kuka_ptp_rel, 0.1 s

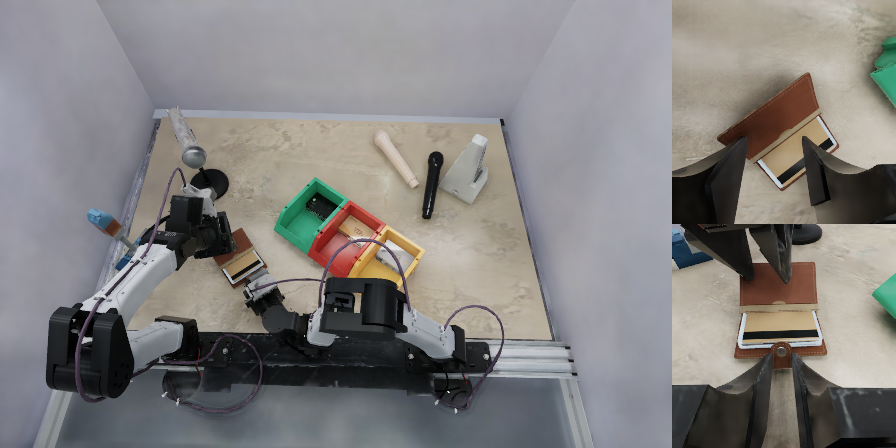R joints 84 130 53 72 49 3, 169 171 35, 81 58 -7, 59 -81 1, 19. L joints -7 64 34 -26 4 -18, 251 252 59, 55 -14 -83, 10 -97 23, 51. Camera -164 -41 950, 48 1 -88, 2 -100 1

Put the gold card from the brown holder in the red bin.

R: PTP_REL {A1 0.00, A2 0.00, A3 -0.06, A4 0.08, A5 0.00, A6 0.00}
R: GRIP(31.6)
L: PTP_REL {A1 -1.12, A2 -1.14, A3 -0.32, A4 -0.74, A5 -0.65, A6 -0.95}
L: GRIP(49.9)
